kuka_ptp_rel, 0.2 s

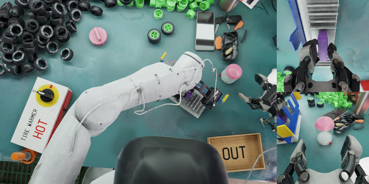R joints -24 -39 -47 -48 -23 -25 -72, 433 -343 81, 64 75 -17, 76 -65 0, 88. L joints 10 -106 19 -41 40 -54 -38, 392 -117 73, -7 -12 -99, -85 53 0, 22. Camera 167 31 1299, 17 1 -99, 7 -100 0

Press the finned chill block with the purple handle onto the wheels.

R: GRIP(88.9)
L: PTP_REL {A1 -1.11, A2 -0.88, A3 3.87, A4 0.90, A5 -1.94, A6 0.71, A7 2.72}
L: GRIP(0.0)
